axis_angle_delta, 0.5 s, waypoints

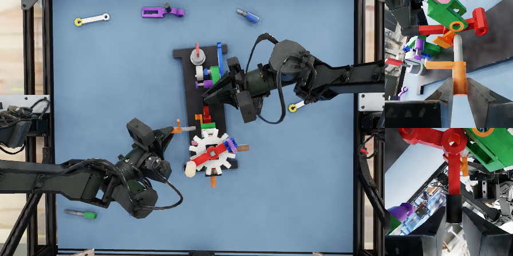R 65 -20 117, -28 94 -19, -69 -6 73, 16. L -20 80 80, 59 -64 -50, -68 -6 -73, 14. Camera 4 2 697, -2 3 -100, 0 -100 -3

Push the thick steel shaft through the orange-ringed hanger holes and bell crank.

right position: -0.5 0.0 0.3; rotation: 0.57 0.28 -0.77 0.1; gripper: 0.0
left position: 0.0 0.0 0.0; rotation: -0.82 -0.43 -0.39 0.1; gripper: 0.0
